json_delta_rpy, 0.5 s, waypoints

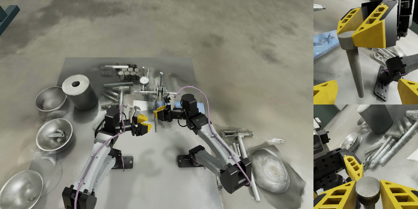R 197 -7 250, 25 92 -30, 74 -38 -55, 27. L 146 41 234, 22 -95 -20, -81 -29 51, 68. Camera -193 20 969, 52 -3 -85, -3 -100 2

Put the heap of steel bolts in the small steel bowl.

{"right": {"position": {"x": -3.4, "y": 4.4, "z": 23.6}, "rotation": {"roll": 3.2, "pitch": -6.1, "yaw": 2.1}, "grip": 0.00}, "left": {"position": {"x": 21.1, "y": -35.6, "z": 7.3}, "rotation": {"roll": -2.2, "pitch": -3.5, "yaw": 2.0}, "grip": 0.57}}
